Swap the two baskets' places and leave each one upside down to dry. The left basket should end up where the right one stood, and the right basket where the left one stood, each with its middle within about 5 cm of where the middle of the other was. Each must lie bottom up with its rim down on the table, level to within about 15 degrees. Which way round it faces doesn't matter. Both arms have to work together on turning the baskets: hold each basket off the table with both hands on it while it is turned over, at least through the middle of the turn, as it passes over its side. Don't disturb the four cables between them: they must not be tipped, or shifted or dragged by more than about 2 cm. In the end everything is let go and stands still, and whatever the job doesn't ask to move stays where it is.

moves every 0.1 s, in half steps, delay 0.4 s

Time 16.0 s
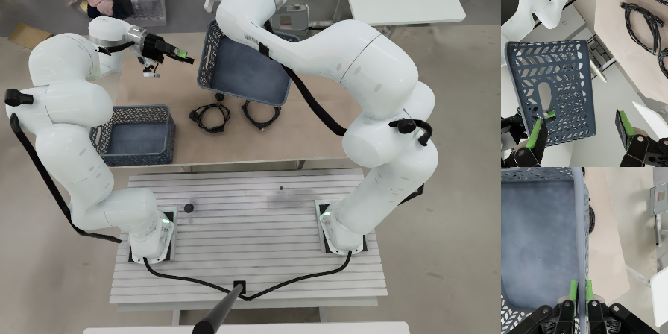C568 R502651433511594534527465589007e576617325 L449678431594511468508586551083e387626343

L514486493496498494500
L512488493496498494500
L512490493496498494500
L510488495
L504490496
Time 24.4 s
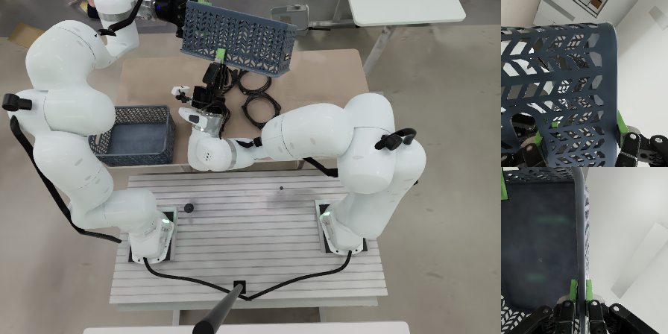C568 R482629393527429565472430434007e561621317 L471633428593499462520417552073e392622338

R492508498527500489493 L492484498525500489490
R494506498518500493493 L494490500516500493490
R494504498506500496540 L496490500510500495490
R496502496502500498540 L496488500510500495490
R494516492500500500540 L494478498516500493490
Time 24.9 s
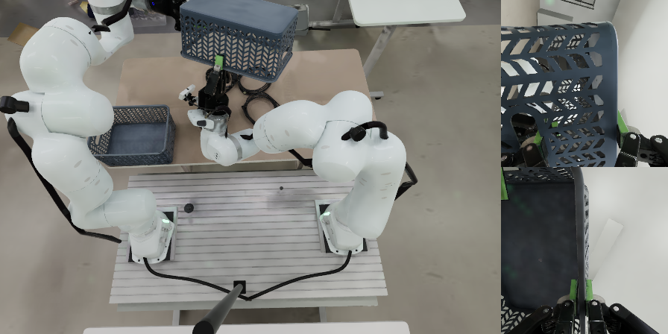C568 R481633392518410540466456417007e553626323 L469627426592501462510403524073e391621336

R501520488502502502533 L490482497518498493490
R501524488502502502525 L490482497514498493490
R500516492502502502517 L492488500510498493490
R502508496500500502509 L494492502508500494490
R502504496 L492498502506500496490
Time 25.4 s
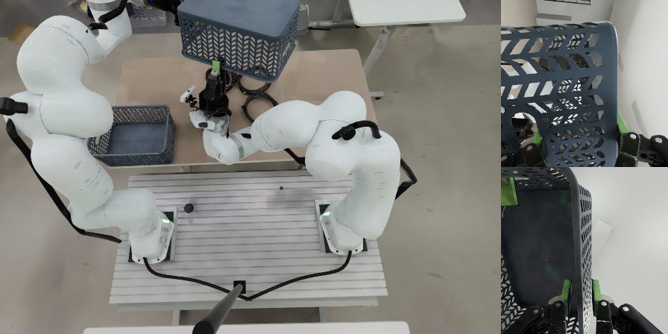C568 R479636391516409538465459416032e551629325 L469622425592501461505401511073e391621335

R504506494 L492496502506498498490
R504508494 L492496502506498496490
R504510494 L492494502506498496490
R502508494 L494498502
R504500496 L494502504
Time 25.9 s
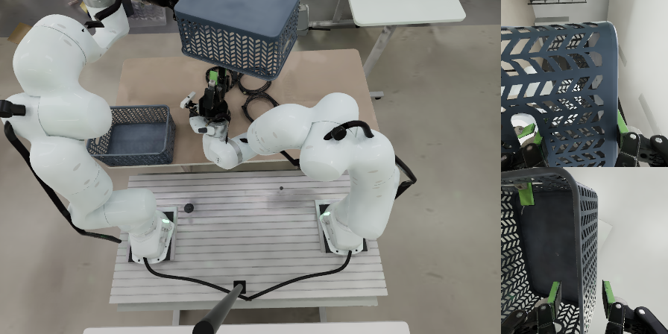C568 R478640389516409538465459416049e548631326 L468618424592500461501400503073e391620334

R504496500 L494504504
R504494500 L494504506
R504496500 L494504506
R504496500 L494504506
R504496500 L494504506
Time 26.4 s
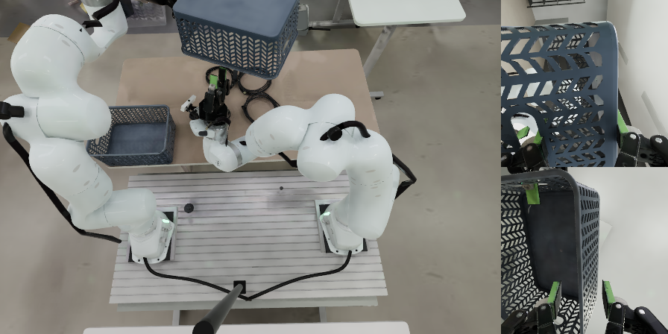C568 R478642388516409538465459416049e547632326 L468617423592500461500400500073e391620333

R504496500 L494504506
R504498502 L496504504
hold
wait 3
R502498500500502500533 L490502503502498500490
R504498500500502500533 L482502507
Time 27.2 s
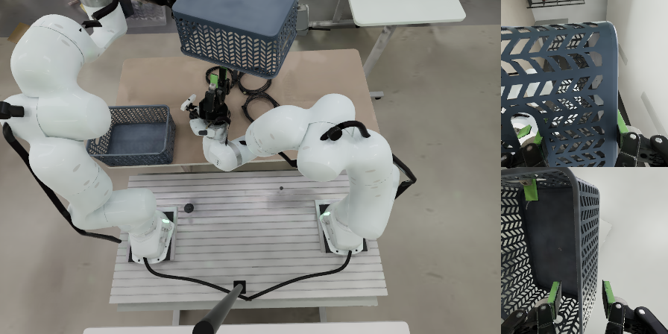C568 R478642388516409537465459416049e547632326 L468617424592500462500400500073e391620333

R506500498498502502531 L455502512500494500490
R508502498496504502523 L437502517500490500490
R508502498496504502515 L437502517500490500490
R508502500496504502506 L443500513500490500490
R510500501496504502500 L445502515500490500490
R510500499494504502500 L437502519500488500490
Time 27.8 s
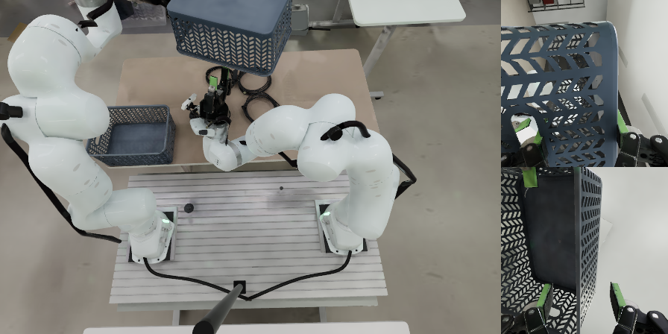C568 R479642388518409538464458417072e547632326 L461617426594500465499400499073e390620333

R510500499494504502500 L433502517500490500490
R510502501494504502500 L437502517500490500490
R508502502 L441502517500490500490
R508502502496502502500 L437506517500490500490
R510502503494504504500 L437508517500492500490
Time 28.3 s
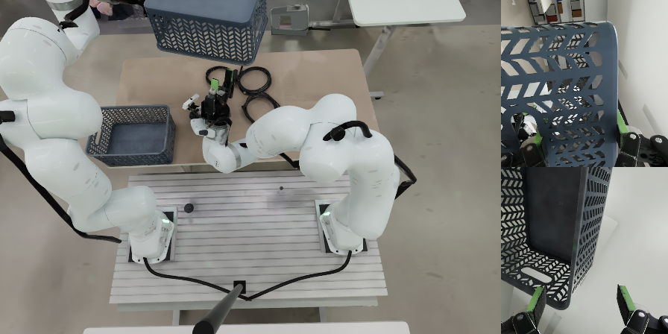C568 R482642388521411541462454420082e547631325 L445618431597500475500400499073e386619331

R508502500494504504500 L441508517500492500490
R508502500496504504500 L441516515500492500490
R510502503496504502500 L443524515500490500490
R512502501494504504500 L437530515500490500490
R508500498 L455524510500494500490
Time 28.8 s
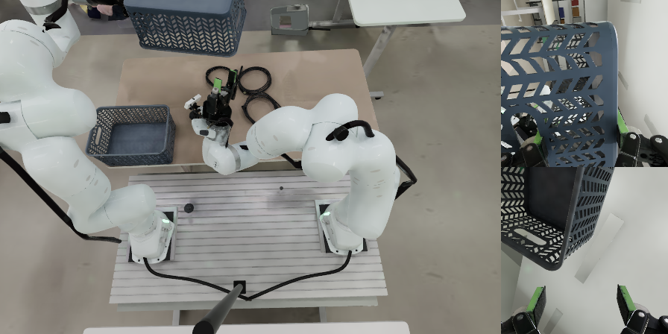C568 R484643388524414544460450423082e548630324 L426620436599500485500400499073e382620332

R508502500496502502500 L462528508500494502490
R508502502496504502500 L460538508500494502490
R508502502496504502500 L454542508500492502490
R508500500494504502500 L458546506500494500490
R510502501494504502500 L466550506500494500490
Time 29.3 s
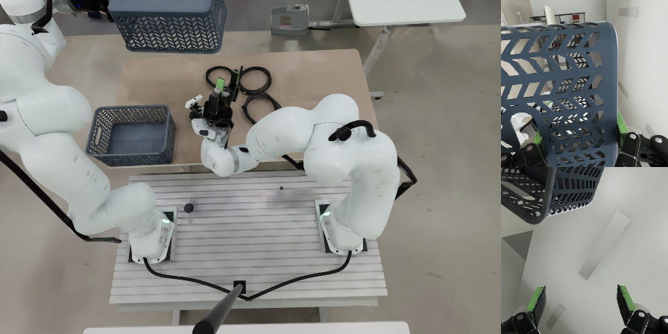C568 R486644388528416546459446426082e549630324 L413625439600499492499400499073e378621333

R508502500496502502500 L464552506500494500490
R508502500496502502500 L460554504500494500490
R510502503494504504500 L462554502500494502490
R510502501494504504500 L466554502
R514502503494504506500 L464556502500494500490
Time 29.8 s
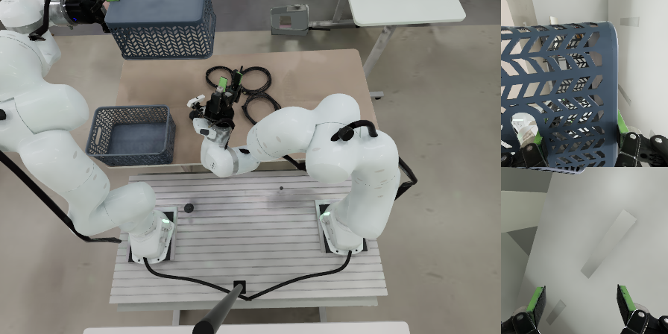C568 R489644389531418548458443430082e550629324 L403637441600499499499400499073e375622334

R520502505492506506500 L464556504500494500490
R520502505492506508500 L464556502500494502490
R522502505487506511500 L464554502500496502490
R528506509485508513500 L464556504500494500490
R530504510487508513500 L462556504
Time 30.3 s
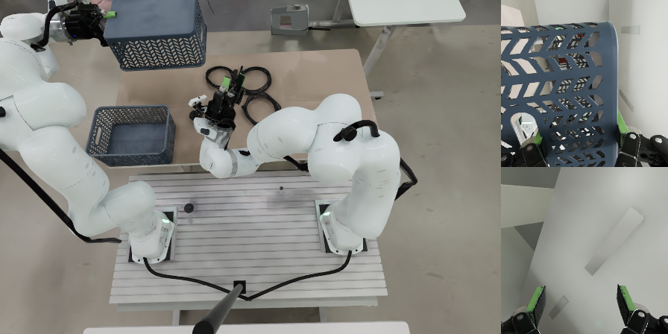C568 R492645389535421551457438434082e551628323 L393651443600499505499400500073e372625337

R534504510487508515500 L462556502500494500490
R540510510485510521500 L464554502500496502490
R538508510483510521500 L466550502500494502490
R540508510483510523500 L466552502500496502490
R543512512483512525500 L464552504500494500490
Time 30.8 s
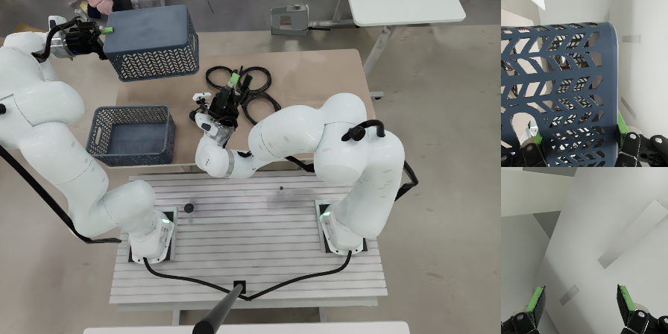C568 R500646391548432556460427445082e553626322 L382667444599499511499400500073e367629341

R549514513482514529500 L462556504500496500490
R545514512482512531500 L462558504500496500490
R545518512484512531500 L464554504500496502490
R545518512484512533500 L464554502500494502490
R541522512486514533500 L464554502
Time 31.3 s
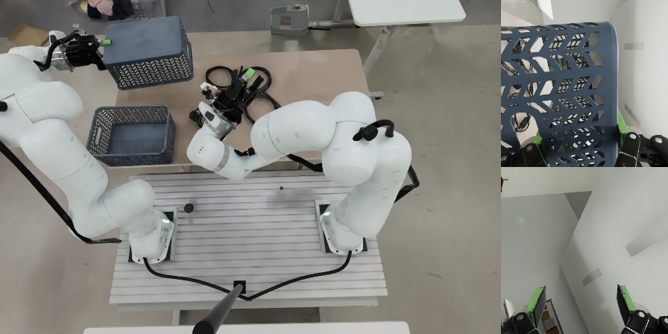C568 R511649393567454558473412461082e557623321 L372681445599499517499400500073e362634344

R539520512488514533500 L466556502500496500490
R535520512490514534500 L468556504500496500490
R535524512490512534500 L468554502500496500490
R533522512490512534500 L470552502500496500490
R531522512492514534500 L472554505500496500490
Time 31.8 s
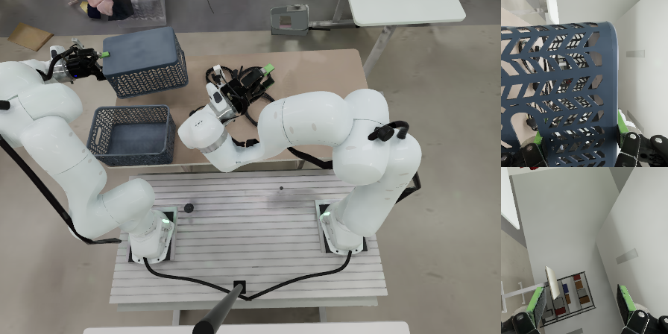C568 R523653396583484553497403475082e563620320 L363696447598500522500400500073e357641348

R527522511494514532500 L478552503
R522522509495512528500 L484544501
R510512505497506514500 L492522500
R508510504499508514500 L496520498500500500490
R510514505499508516500 L496520498
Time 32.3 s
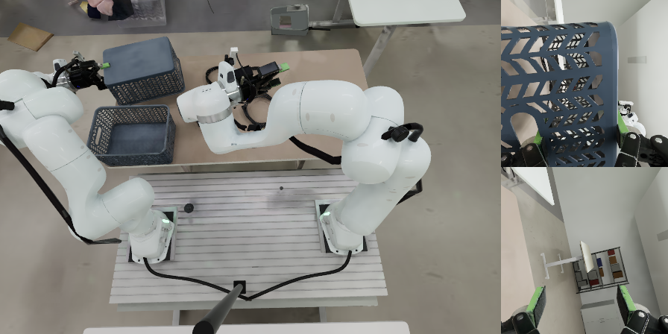C568 R531659399590511543522404480082e567618320 L356709448596500526500400500073e352648351

R512514509497510520500 L496528498
R510508507497506514500 L498522498
R506508502497506510500 L498514498
R506508504499504510500 L500512498
R506508504499504512500 L500516498
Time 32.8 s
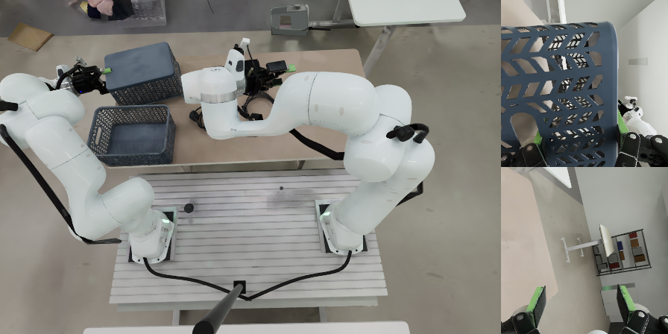C568 R535663400589529534537409479082e570618320 L354717448596499528500400500073e349653353

R506506504499504512500 L500516498
R506508502499506510500 L500520498
R504508504498504508500 L500522498
R502504504 L500520498
L500520500
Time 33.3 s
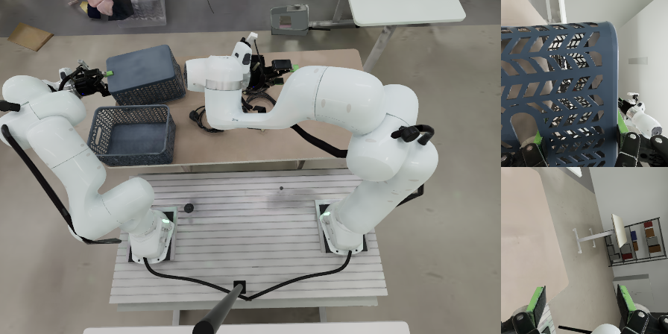C568 R537664401588538530545413478082e572617320 L354720448596499527499400499073e349655354

L500520500
L500520500
L500520500
L500520500
L500520500
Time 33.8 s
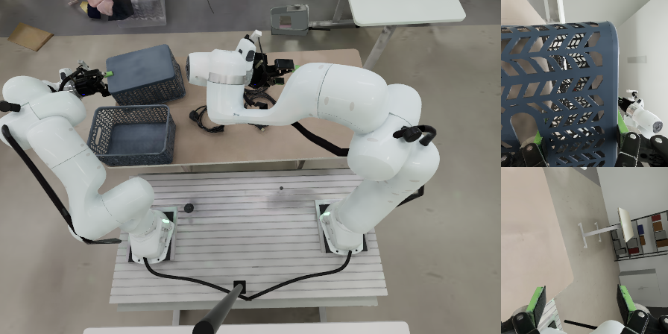C568 R538665401587541528547415478082e573617320 L354720448596498527499400498073e348656354

L500520500
L500520500
L500520500
L500520500
L500520500
L500520500
R500502500500502502500 L500512500
R502504500500506506500 L500504500
R504510502501512514500 L500506498498500504514
R506514504499516518500 L498506498498500502510
R508516506499516522500 L494506494498500502510
R506516504499518522500 L488504493
R506516504499518524500 L469504488
R506516504499520522500 L453504483
R504516504499520522500 L439504479
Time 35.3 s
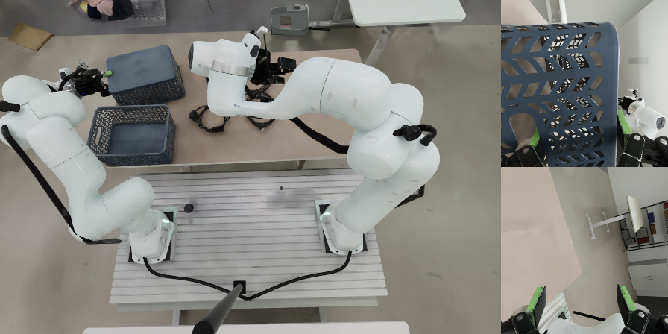C568 R539667402584550521554420474082e573617321 L353720448596499527500400499081e348656354

R502516502499520522500 L437502479
R500516504499520522500 L451482483506508506500
R504514504497520520500 L463464486509514513500
R502514504497520520500 L483446489513520519500
R500514504499520520500 L495440490517520521500
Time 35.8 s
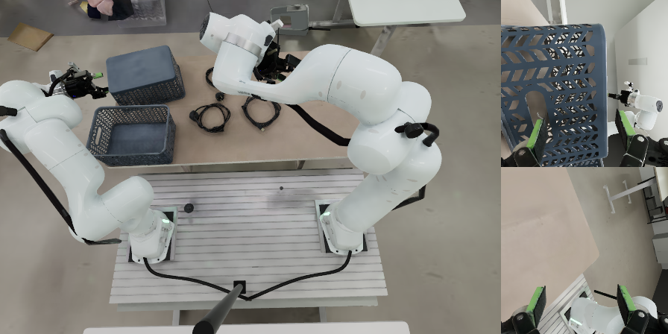C568 R540672404574567505564433463082e576616323 L341720445596500528500400499083e343659353

R498508502499512512500 L500464492511514515500
R498508502497512512500 L509480486509514517500
R496510502497518516500 L519484479515520519500
R500512508497524520500 L527478473519524525500
R500512508495522518500 L527480473519522527500
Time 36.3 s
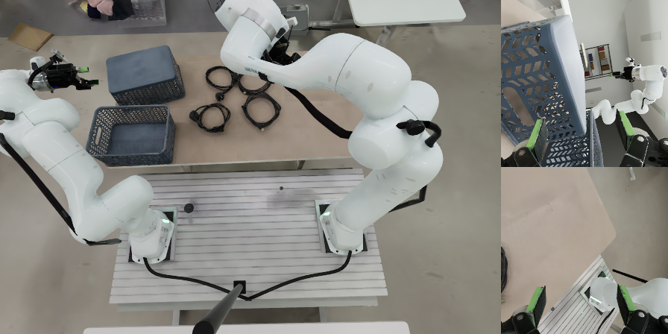C568 R541675405562578494568443453082e578616325 L336706442598510515512402486083e342660351

R494512504495522516500 L528494469519522525500
R494510506495522516500 L530496470521522523500
R495508510495522518500 L532496472521522523500
R494508508495522518500 L530496470519520525500
R494510506495522516500 L530498468519522525500
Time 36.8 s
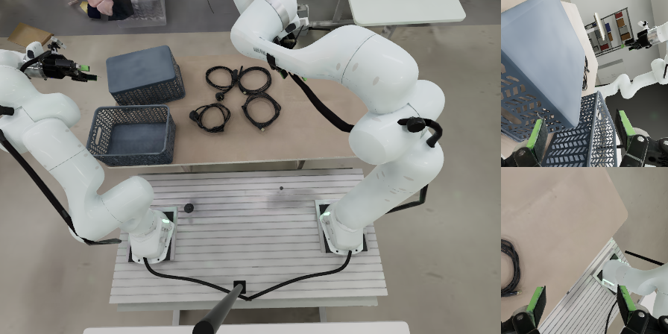C568 R541677406548586482566451443082e580616326 L343700437596527500526410465083e347653351

R494510508495524516500 L532500468519522525500
R492508508493524516500 L532502470519522525500
R491506510493522516500 L530504470521520523500
R491506510491522514500 L528504467521520523500
R492506508491522514500 L528506467519522525500
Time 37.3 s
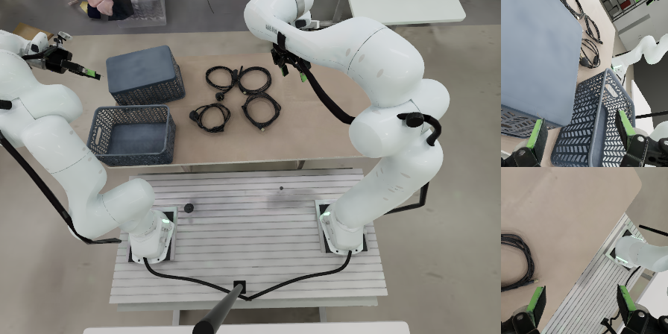C568 R540679408529591471560459432082e582617329 L351697430587548488533425443083e358639347

R493504510491524516500 L530508470519522525500
R493502510491524516500 L530508472519522525500
R491502510491522514500 L528510469521520525500
R491504510491522514500 L528508467521522525500
R489504511489522513500 L530512470521522525500
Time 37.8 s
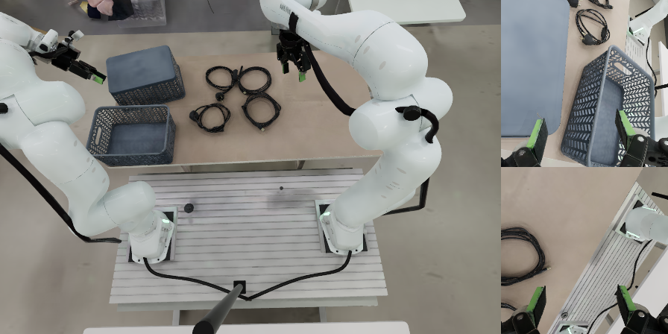C568 R539681410512591461551461424082e583617332 L359697423574565484534443425083e370627338

R493502512489522513500 L528516469521522523500
R493502510487522513500 L528516471521522523500
R489500509489522513500 L526514469521522525500
R491498512489522513500 L526512471521520525500
R493500512489520511500 L525514473519520523500
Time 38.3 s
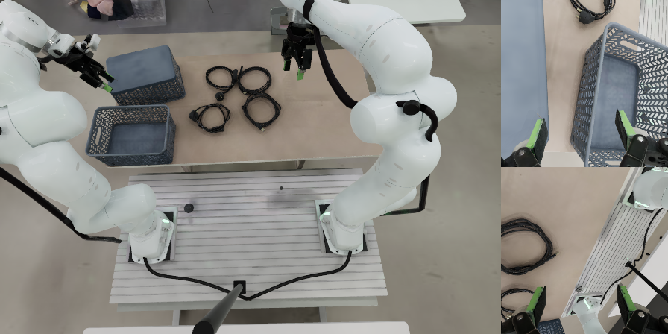C568 R538682412492588454540461417082e585618335 L368698417555582485527465410083e381616323

R494502508492512508500 L513510483511512515500
R494502506494510506500 L509508486509510513500
R492498504494512506500 L507508488509512513500
R496498504494510506500 L511508487509510513500
R500500504494508506500 L509504488507508510500
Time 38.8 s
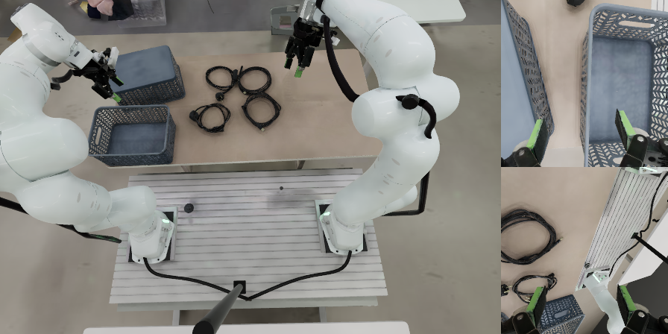C568 R537682415473582449528456415082e587619337 L376700409536593493514487402083e389611304

R496500504496508506500 L501506490507508510500
R496500504496508506500 L507506490507508510500
R498500504496508504500 L509506488507508510500
R496500502494508504500 L505504490507508510500
R496500504496506504500 L502504494506506508500
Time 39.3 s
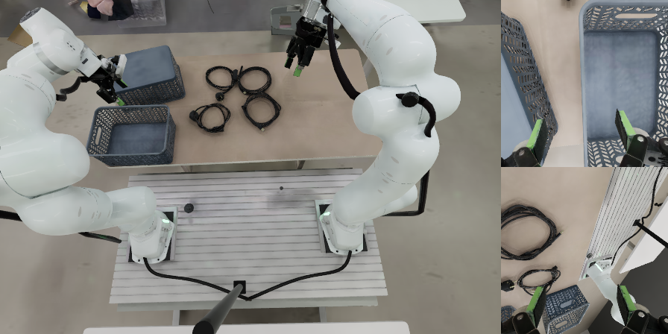C568 R536682416466578448524454415082e588619338 L378701407529596497507494400083e392611297

R498502504 L498504496
L496504500
L494502502
L494502502
L494502500
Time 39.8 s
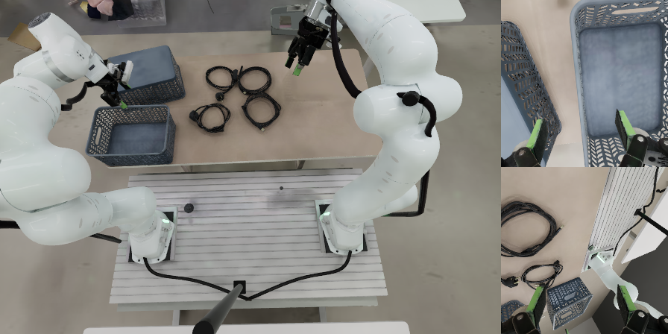C568 R536682417460575448521452415082e589620339 L381702405522597501502500400083e393611291

L496502500
L498500500
hold
L498512500499500510488
L496522500499500518488
L498546500501502524470
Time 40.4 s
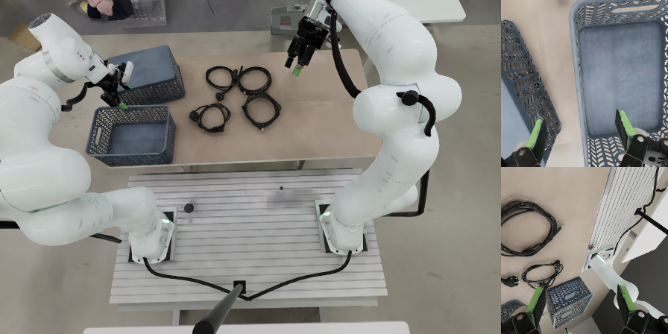C568 R535682417460575448521452415082e589620339 L381702405522598501501500400083e394611291

L496554500501502522479
L496552500501500520480
L496540502499500516489
L498524502499500512500
L496520500500500506475
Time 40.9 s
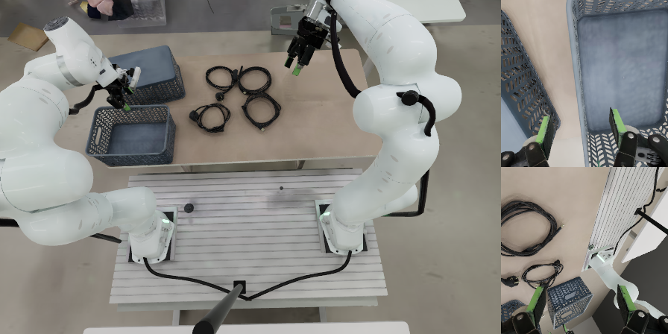C568 R535682417460575448521452415082e589620339 L380708405510599500501500400066e395611291

L496518500502500502475
L496520500502500500479
L498518502500502500488
L500512502
L500510502500500500475
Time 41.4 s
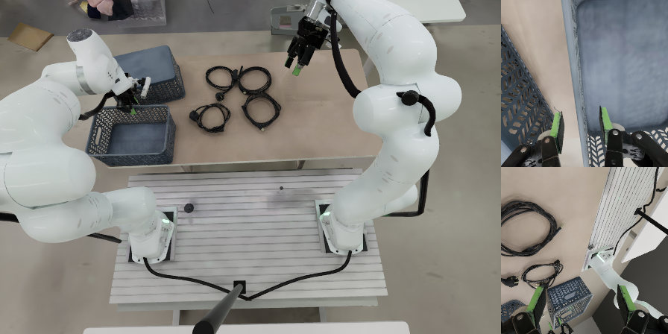C568 R535682417460575448521452415082e589620339 L380717405501600500501500400038e395611293

L500512502502500500475
L500514500502500500479
L500510500500502502488
L500506500500502502492
L500506500500502502492
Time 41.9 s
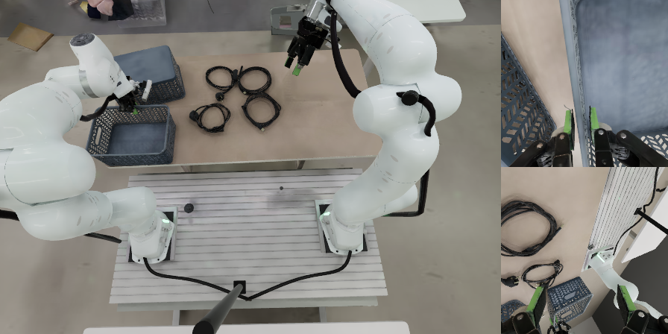C568 R535682417460575448521452415082e589620339 L380720405501600500501500400018e395611295

L498506500500500500492
L498506500
L498506500
L498506500
L498506500
L500506500
L500506500
L500506500
L500506500
L500506500
R500500500498502502500 L500490496
R500498502498504504500 L500474492
R500498504494508506500 L513448491
R498500504494510506500 L524430493502500502493
R498502504494508506500 L526440497
R498500504494508506500 L534452502504496502493
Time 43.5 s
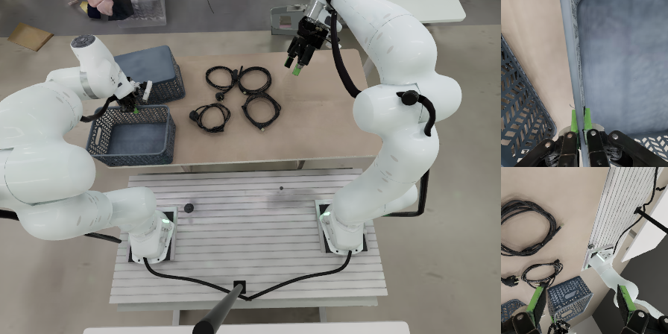C568 R535682417458574447520451415082e589620339 L380720405501600500501500400008e395611293

R498498506492512508500 L542454510504496500493
R500498504494510506500 L542456508504498500493
R500500506494510506500 L542458508504496502493
R496498506492512508500 L545460512506494502494
R498500506494508508500 L540472508
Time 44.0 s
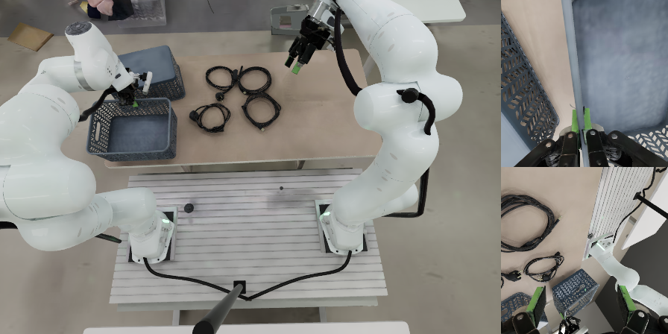C568 R534681418450568447515446417082e590620341 L388706405500600504503504400007e397611287

R502502506492508508500 L538472506502498502493
R496496506490510507500 L541468512504496502493
R499496510487514509500 L561456517506496502493
R501498510489514509500 L561458515506496502493
R499498510487514509500 L553464517506494500494
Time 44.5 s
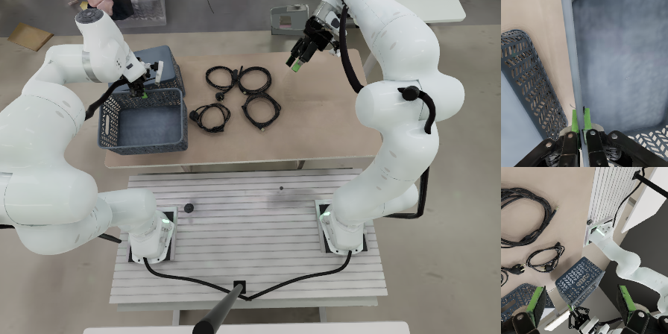C568 R534681420441561447512442420082e592621342 L398698408499600507507507400007e398612285

R497498510487512509500 L553466517506494500493
R499498512487512511500 L557464515504496502493
R501496510487514511500 L557462515504496502493
R501496510489514509500 L553462517506496502493
R501496510489512509500 L553464517506494502493
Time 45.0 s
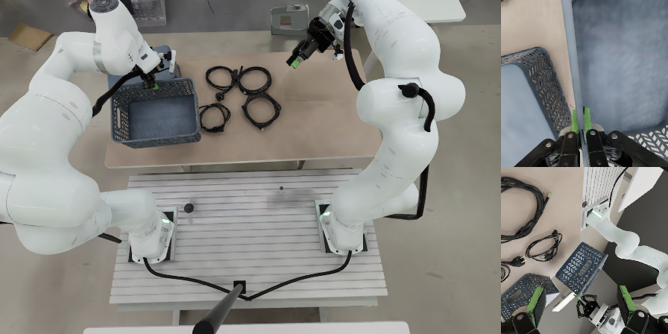C568 R534680422431551448508434425082e593622343 L412690412498599512511512401007e399612285

R499496510487512511500 L553464515506494504494
R501498510487512511500 L555464515504496504493
R503498512487510511500 L553462515506496502494
R501494512487510511500 L553462519506494502493
R501496512487510509500 L553462517506494502494
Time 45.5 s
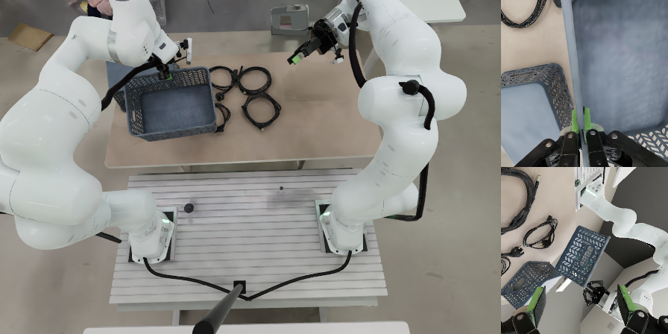C568 R534678426420537452506426433082e595623346 L429681417497598518516518403007e400611289

R505498512487512511500 L555464515504496502493
R505494512485512511500 L553462517506496502493
R503498512487510511500 L553462515506494504494
R501498512489508511500 L555462515506494504493
R499496510487510511500 L555462519506494502494
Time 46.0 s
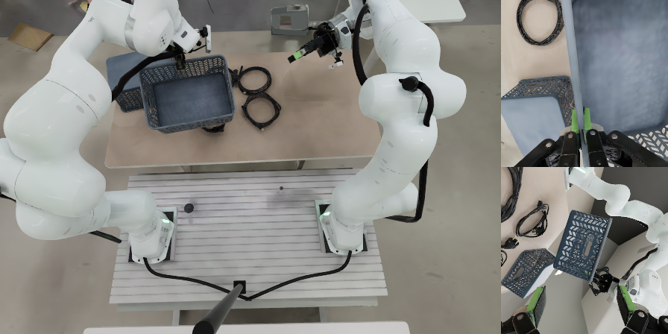C568 R535677429413523457508420441082e596624348 L443673421495597522520522405007e402611295

R501496510487510509500 L553462519506496502494
R500498508489508509500 L553462515506496502494
R494498508489506509500 L555460517506494502494
R494500506492506508500 L553462517506494502494
R488500501494506506500 L549466517506494502494
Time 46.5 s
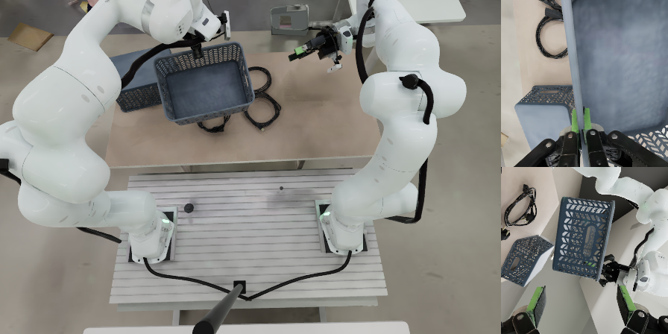C568 R535676432407509463512414450082e597625350 L458664425493596527524528407007e403612304

R482498495 L541468514506496502494
R478500493 L536468510506496502494
R486500495 L520480505
R490500497 L516484505
R488502495 L516484505
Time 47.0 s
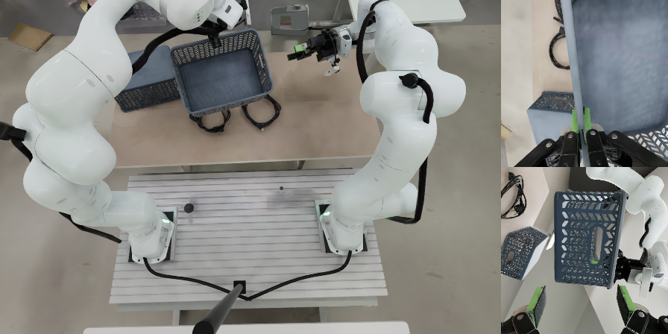C568 R533675433406500467515412456082e598626350 L472657429491595531527532409007e405614315

R486502493 L520480505504498502494
R488502495 L516482505
R492502496 L510484503
R490502497 L510484503
R488502495 L510486505502498500493
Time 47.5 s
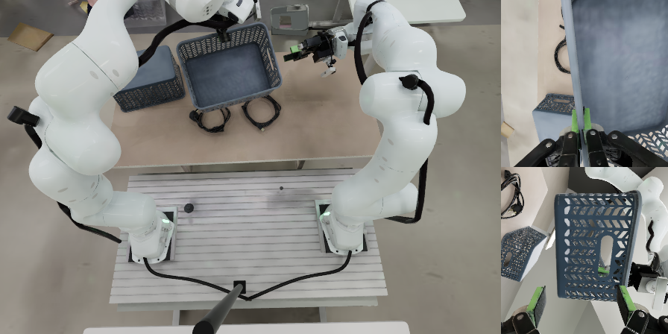C568 R530675432406501467515412455082e597625349 L477654431490594532529534410007e407616321

R490502495 L512486503
R494502496 L508488502
L502490500
L500492500
L498492500
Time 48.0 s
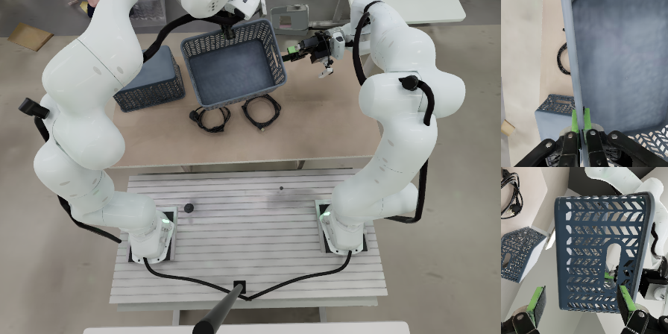C568 R528675432406501467515412455082e596625348 L480652432490594533530535411007e409618325

L498492500
L498492500
L498492500
L498492500
L500496498
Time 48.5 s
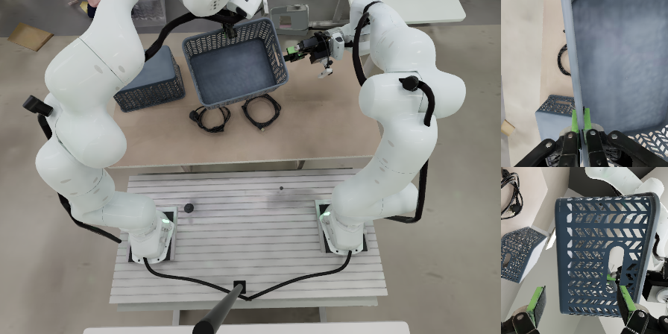C568 R527676432406501467515412455082e596624348 L481651432489594533530535411007e409618326

hold
hold
hold
hold
R490498495
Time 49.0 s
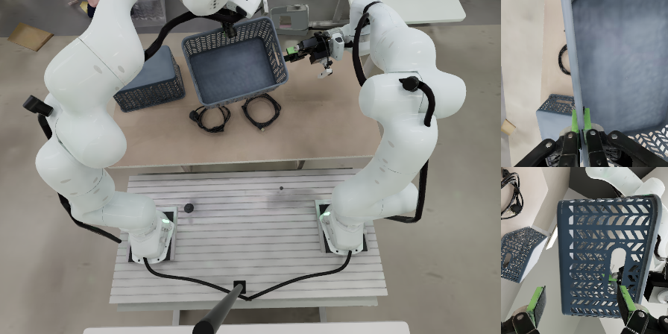C568 R527676431406501467515412455082e596624348 L481651432489594533530535411007e409618326

R482498491498500500500
R463500484496500498500
R455500482
R457498484496500500500
R469498488
R488500495
R488500495
R484498495
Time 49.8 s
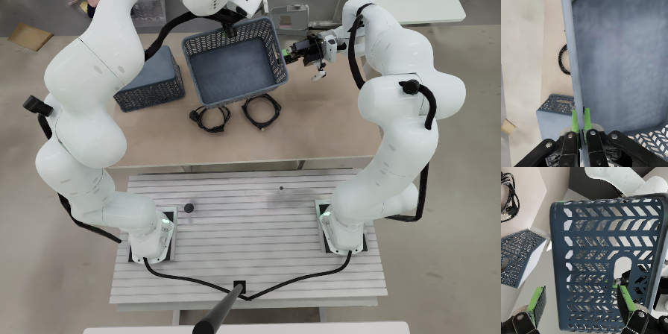C568 R519675428406501467514411457082e594623345 L481651432489594534530535411007e409618326

R480500493
R482500495
R488500495
R488500495
R486500495
